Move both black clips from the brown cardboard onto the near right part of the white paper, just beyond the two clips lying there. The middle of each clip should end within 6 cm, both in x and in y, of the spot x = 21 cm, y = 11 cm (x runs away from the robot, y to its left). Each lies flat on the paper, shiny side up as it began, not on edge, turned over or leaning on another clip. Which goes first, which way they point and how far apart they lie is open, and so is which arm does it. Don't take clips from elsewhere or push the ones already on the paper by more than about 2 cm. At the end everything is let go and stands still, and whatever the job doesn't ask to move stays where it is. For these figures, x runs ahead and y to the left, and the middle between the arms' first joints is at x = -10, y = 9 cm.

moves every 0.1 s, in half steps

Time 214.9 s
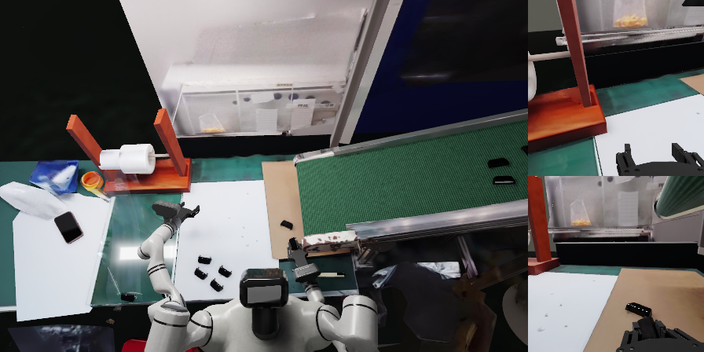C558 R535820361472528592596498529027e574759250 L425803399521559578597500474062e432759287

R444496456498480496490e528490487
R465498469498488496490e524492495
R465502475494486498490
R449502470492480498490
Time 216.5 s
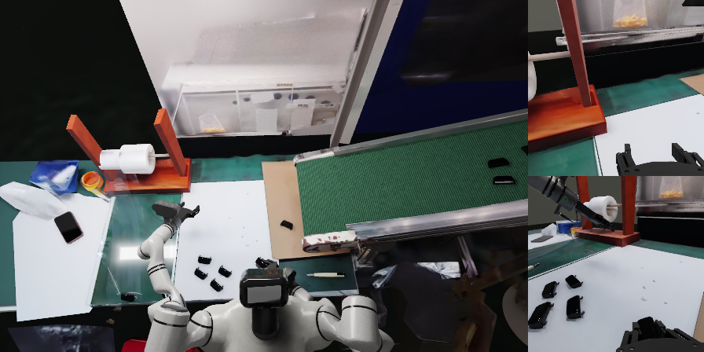C558 R501824341438546564572500569027e585757256 L425803399521559578597500474062e432759287

R500516500
R498508502
R498510500
R498510500
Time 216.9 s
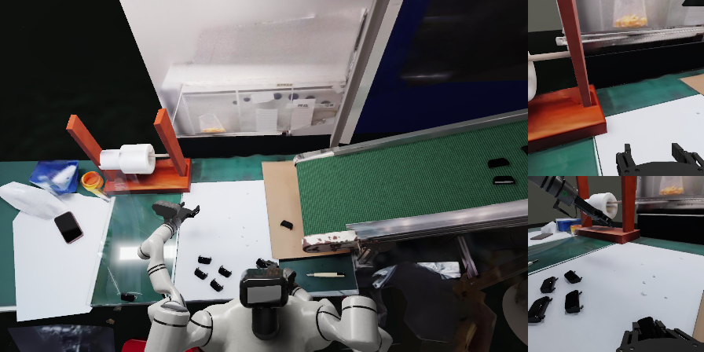C558 R501827341438546564572500569027e584758257 L425803399521559578597500474062e432759287

R496510500
R496506502
hold
hold
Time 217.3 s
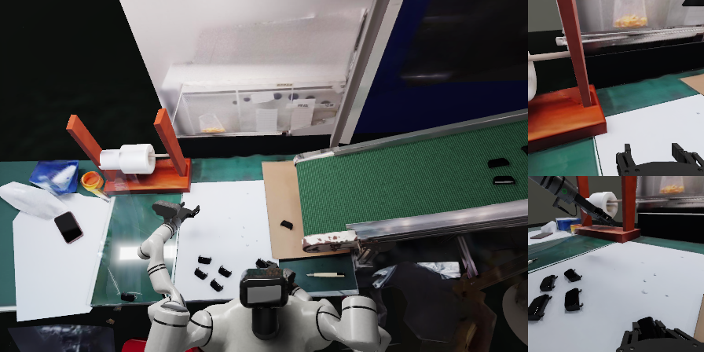C558 R501828342438546564572500569027e584758258 L425803399521559578597500474062e432759287

hold
hold
R500500500500500500537
R500500500500500500537
R500500500500500500530
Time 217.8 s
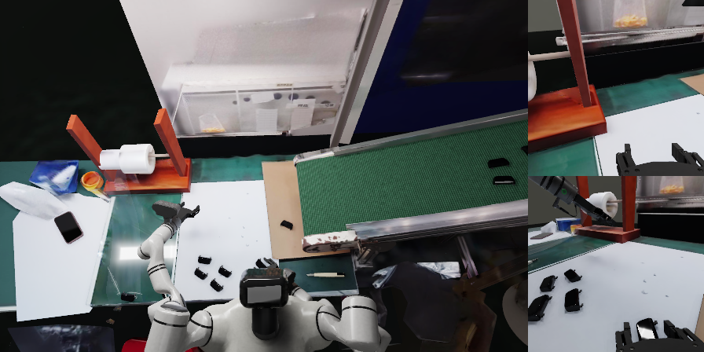C558 R501828342438545564572500569056e584758258 L425803399521559578597500474062e432759287

R500500500500500500511
hold
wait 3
R500478500
R500456500
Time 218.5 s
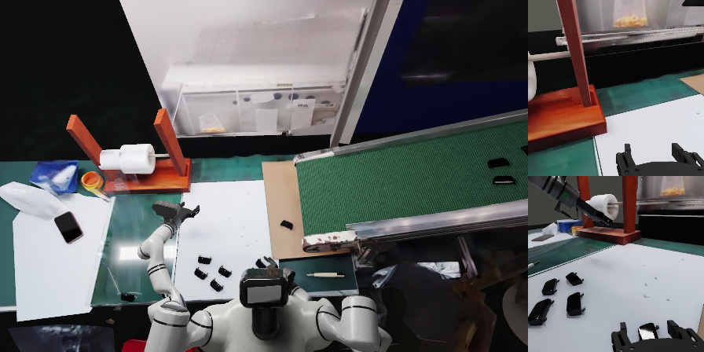C558 R500824342438545564572500570062e584758258 L425803399521559578597500474062e432759287

R503472522492504500500
R503500538482506501500
R490496558476510503500
R484492567474512501500
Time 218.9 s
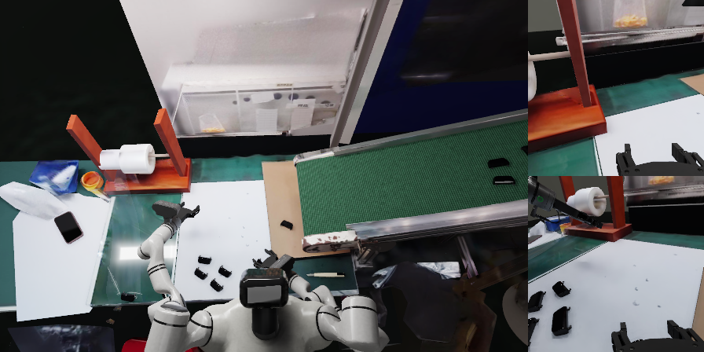C558 R500823351442554561576510564062e580760260 L425803399521559578597500474062e432759287

R482490551480510501500
R482490547482516499500
R484492559478524495500e456512564
R490488564482530495500e487506595
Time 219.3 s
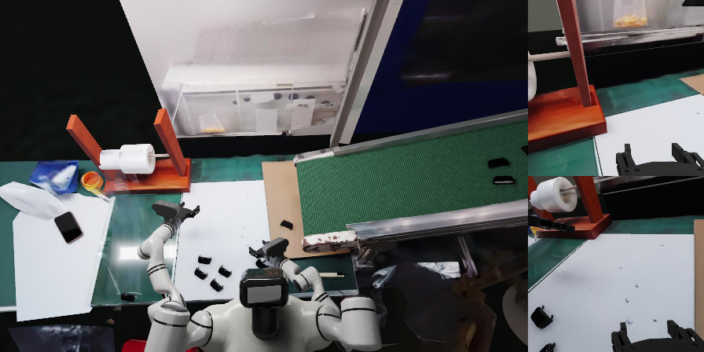C558 R497821362451564559585521548062e570763270 L425803399521559578597500474062e432759287

R508490568490528486500
R526496563493530484500
R532494557494532488500
R538496547496532486500
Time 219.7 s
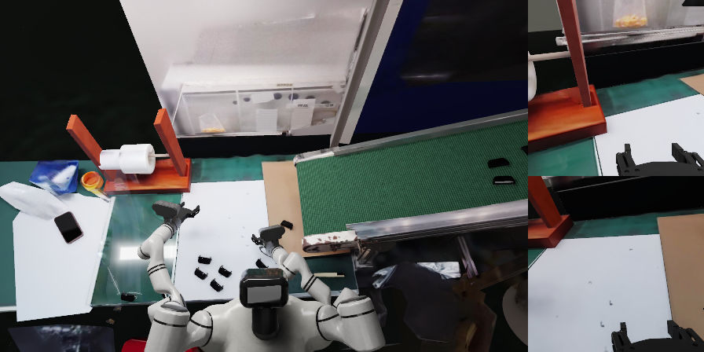C558 R503821373472572564596517523062e568761287 L425803399521559578597500474062e432759287

R541498541498536488500e487480573
R543500533500534488500
R549498528500532486500
R549500516500534488500
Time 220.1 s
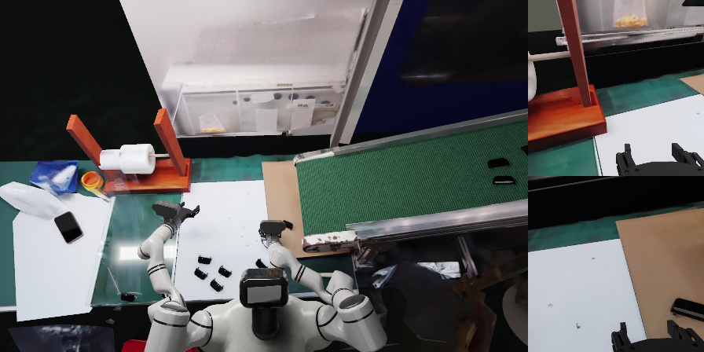C558 R513822379495575566599509496062e563757299 L425803399521559578597500474062e432759287

R548498512502534488500
R546498506504532490500
R538496501504526492500
R532498499502522492500
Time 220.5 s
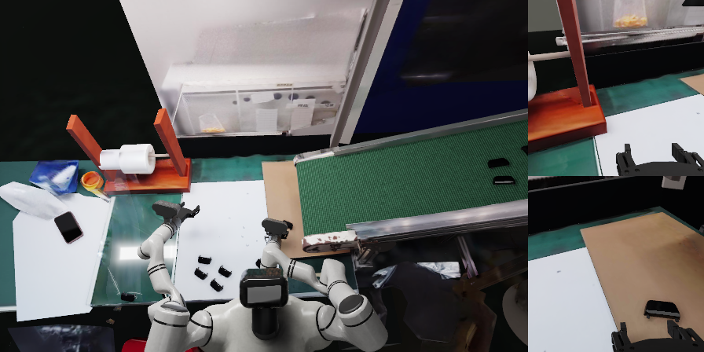C558 R522823380515573566596504474062e559753306 L425803399521559578597500474062e432759287

R516498501502512496500e489478530
R512496500502508496500
R520496499502510496500
R518498495502512496500
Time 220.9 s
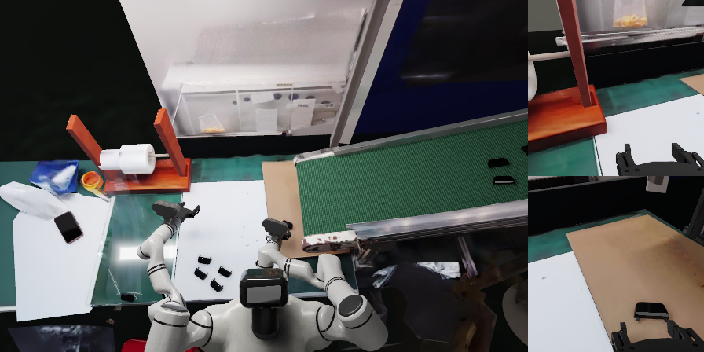C558 R526823379522572565594502466062e556751310 L425803399521559578597500474062e432759287

R514498498502510498500e489484518
R512498498502508498500
R516496499502508496500
R514498498502508496500
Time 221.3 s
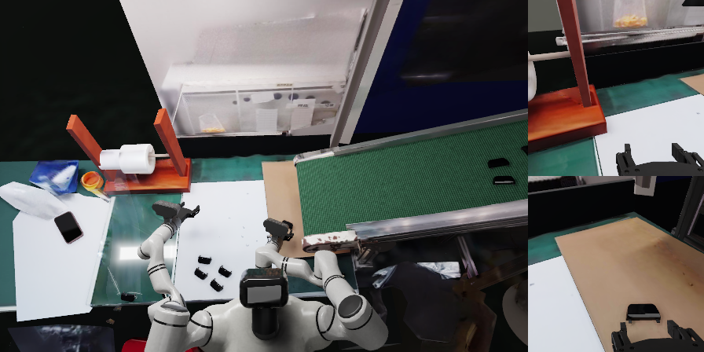C558 R528822378528571565592500460062e554749312 L425803399521559578597500474062e432759287

R508498498502506498500e491484516
R504498500e494488514
R504496504
R504498502
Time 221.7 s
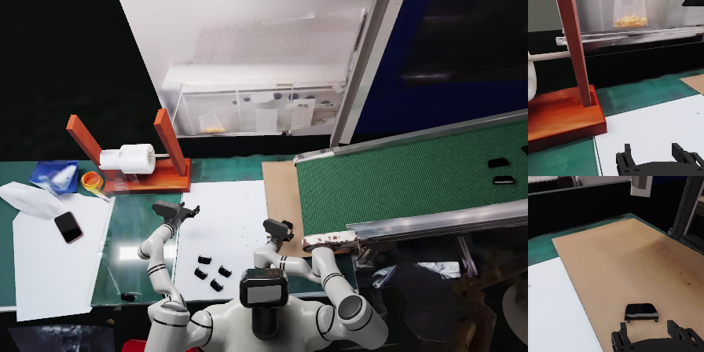C558 R529822378529571565591500459062e553747314 L425803399521559578597500474062e432759287

hold
hold
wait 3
R509504520
R515508535
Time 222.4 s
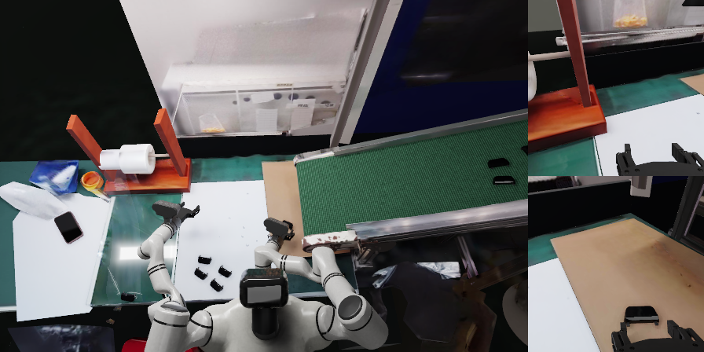C558 R530823381530571564591500458062e553746314 L425803399521559578597500474062e432759287

R515506537498502500500
R507504524e497482518
R503506520e499484516
R505510518
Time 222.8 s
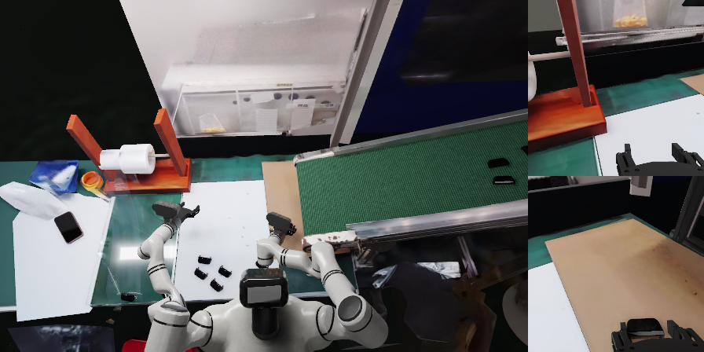C558 R532824386530571563591499458062e553744317 L425803399521559578597500474062e432759287

R504510514
R502510510
R500508508
R500508506e496488510
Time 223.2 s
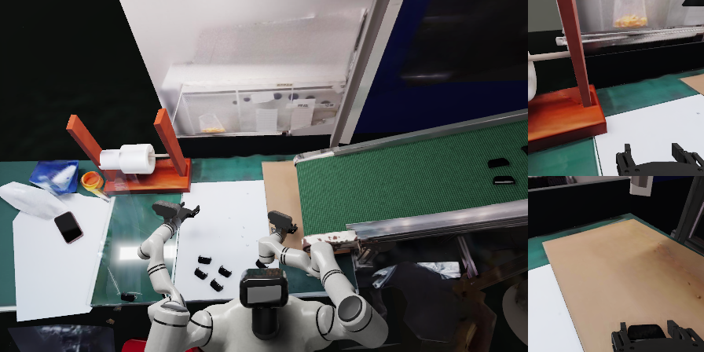C558 R534826388530571563591499457062e552743317 L425803399521559578597500474062e432759287

R498510506e494486510
R500508508
R498506504
R496506500
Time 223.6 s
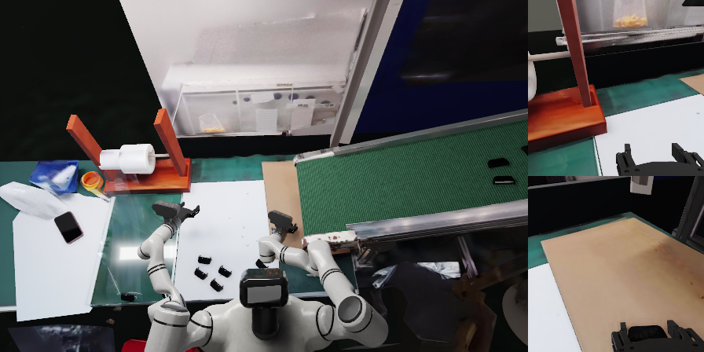C558 R534828389530571564591499457062e551742318 L425803399521559578597500474062e432759287

hold
hold
hold
hold
hold
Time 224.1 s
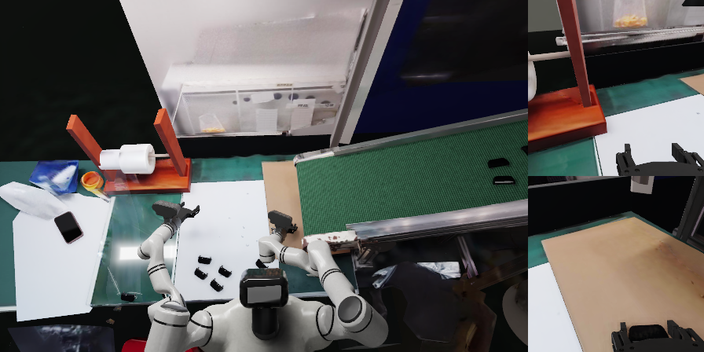C558 R534828389530571564591500458062e551742318 L425803399521559578597500474062e432759287

hold
hold
R500500500500500500460
R500500500500500500460
R500500500500500500460
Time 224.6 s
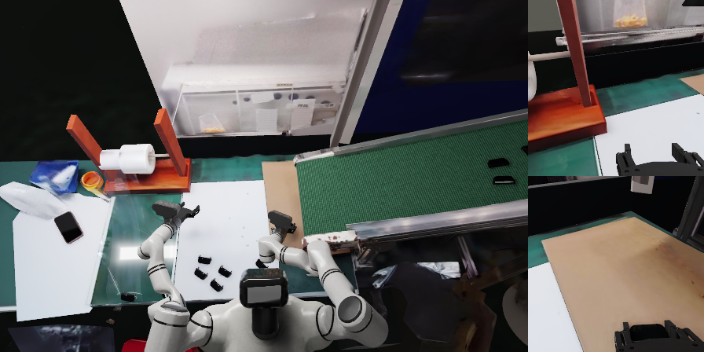C558 R534828389530571564591500458054e551742318 L425803399521559578597500474062e432759287

R500500500500500500460
R500500500500500500460
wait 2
R493482484
R485466467
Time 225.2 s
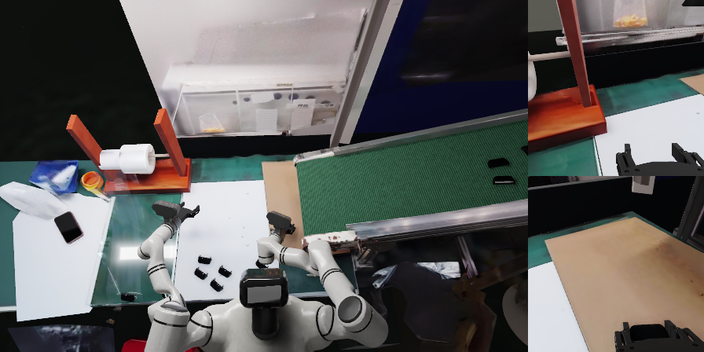C558 R531826386529571564591500458054e551742318 L425803399521559578597500474062e432759287

R495476478
R508492498
R508500502
hold
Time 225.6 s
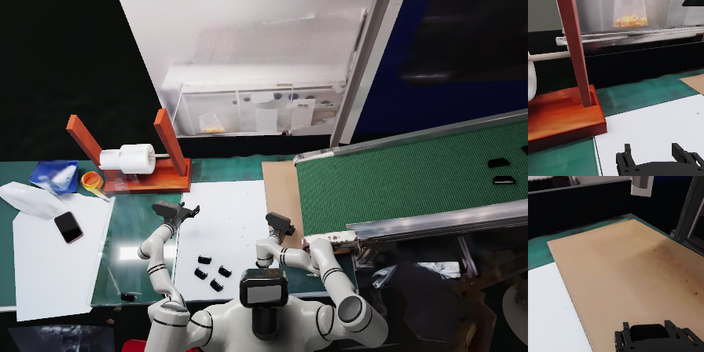C558 R531824385530571564591500458054e553742319 L425803399521559578597500474062e432759287

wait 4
R474494495498484502490
R450490488496470502490
R445488484496466502490
R447488482496466502490
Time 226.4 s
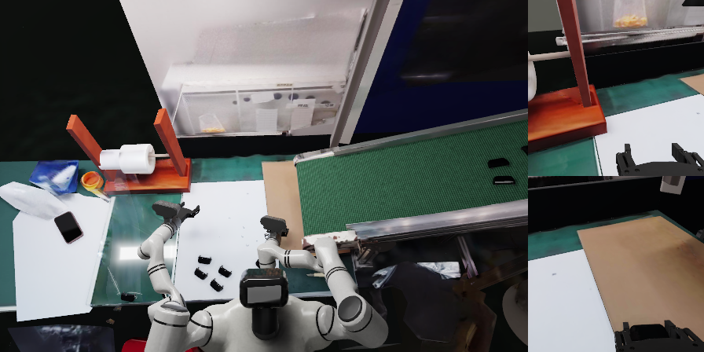C558 R521822382515573566598500478054e557741320 L425803399521559578597500474062e432759287

R445490474496468500490
R443492468496468500490
R463494479496480500490e504486512
R467498479498482500490
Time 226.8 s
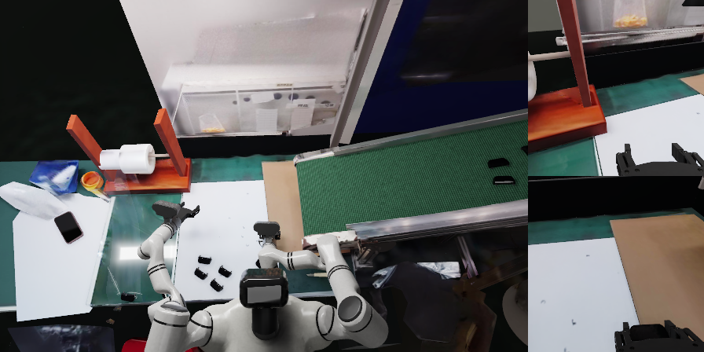C558 R511821376501575566600500498054e559739322 L425803399521559578597500474062e432759287

R453500468498474500490
R453502466496478500490
R457502467498480500490
R448506456498474500490
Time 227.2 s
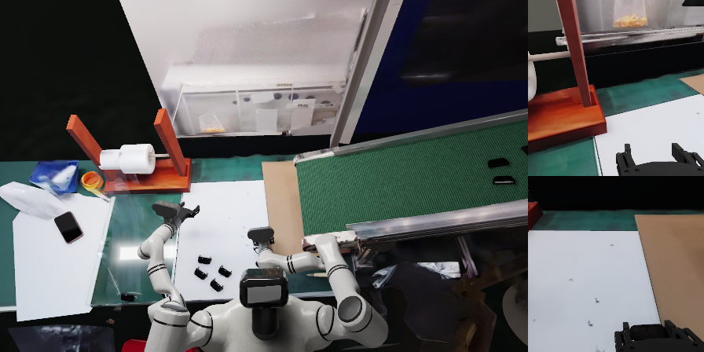C558 R503822369492576564599500513054e558739322 L425803399521559578597500474062e432759287

R452506458498476500490
R459504463498480500490
R461504465498480500490
R465504465498482500490e500514490
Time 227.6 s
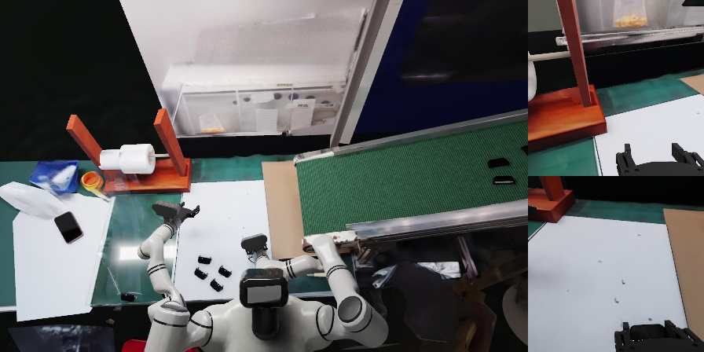C558 R494823361482577561596500528054e557739321 L425803399521559578597500474062e432759287

R473502473498486500490e502514488
R481504481498492500490
R490510492
R496516498
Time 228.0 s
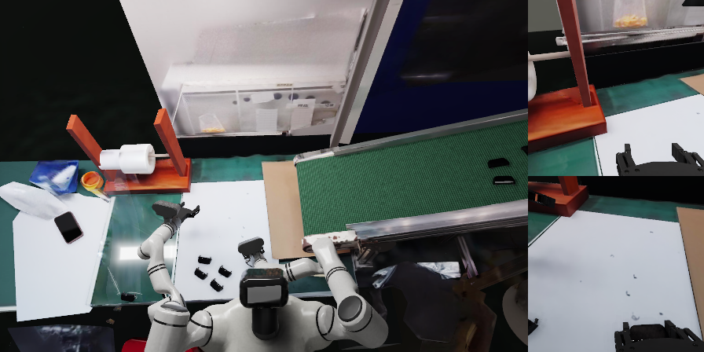C558 R491825358479578559594500533054e557742320 L425803399521559578597500474062e432759287

R498516498
R498514498
R498512498e506514488
R498512498e508516486
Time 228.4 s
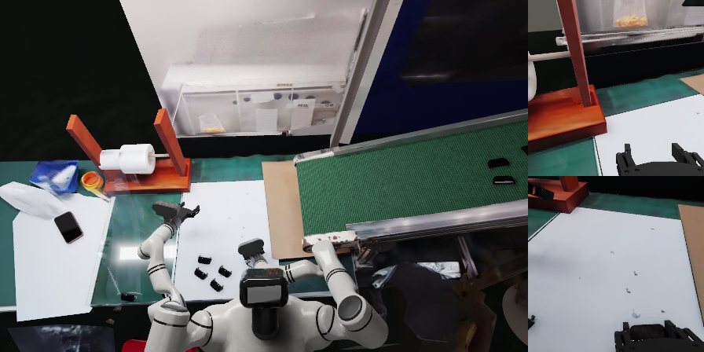C558 R491827358479578559594499534054e557743318 L425803399521559578597500474062e432759287

R498512498
R498510498
R498504498
hold
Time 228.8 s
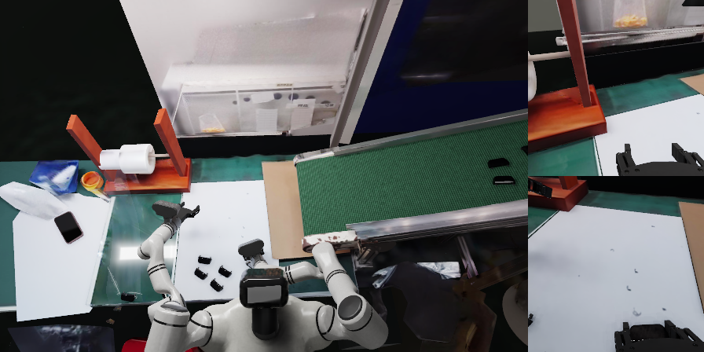C558 R491829358479578559594500533054e557744317 L425803399521559578597500474062e432759287

hold
hold
R500500500500500500514
R500500500500500500509
R500500500500500500508
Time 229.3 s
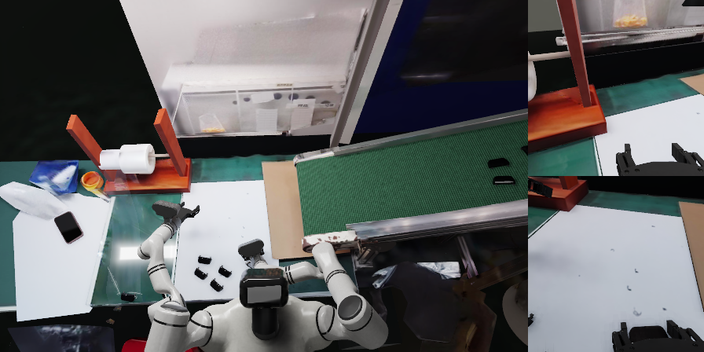C558 R491829358479578559594500533061e557744317 L425803399521559578597500474062e432759287

hold
hold
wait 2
R498474506
R496450510
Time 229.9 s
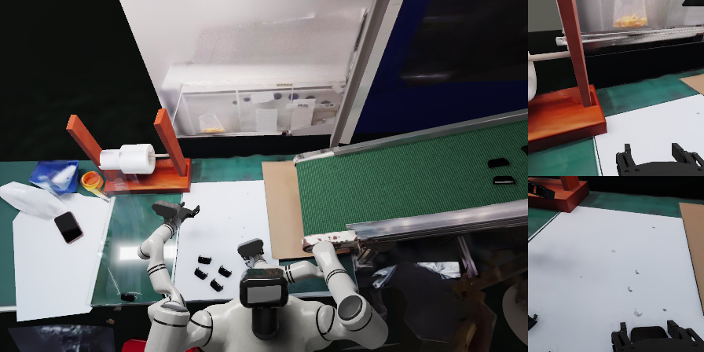C558 R491825358479578559594500534062e557743318 L425803399521559578597500474062e432759287

R506424492
R519410463
R515446475
R510486500
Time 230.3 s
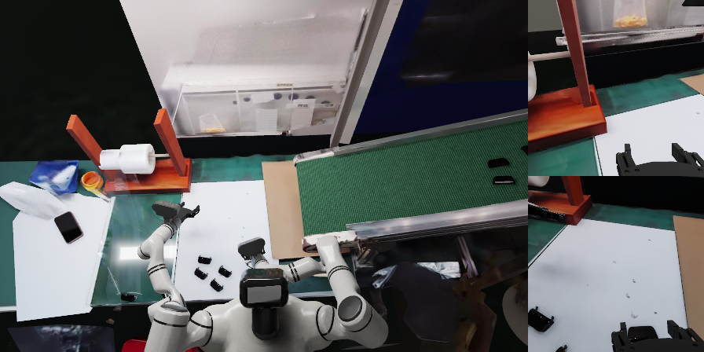C558 R492812354479578559594500534062e559740321 L425803399521559578597500474062e432759287

R504500502
hold
hold
hold
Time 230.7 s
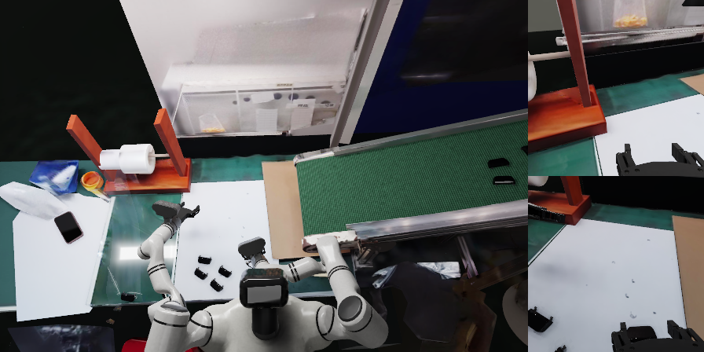C558 R492812354479578559594500534062e559740321 L425803399521559578597500474062e432759287

hold
hold
hold
hold
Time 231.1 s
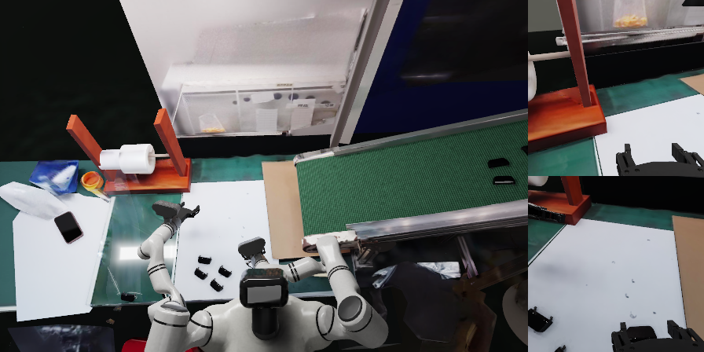C558 R492812354479578559594500534062e559740321 L425803399521559578597500474062e432759287

hold
hold
hold
hold
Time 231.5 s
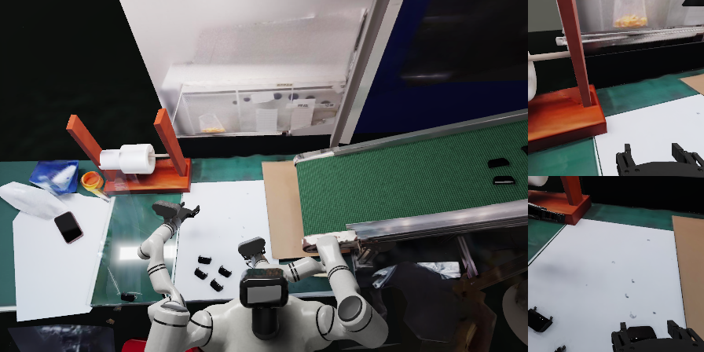C558 R493812354479578559594500534062e559740321 L425803399521559578597500474062e432759287

done
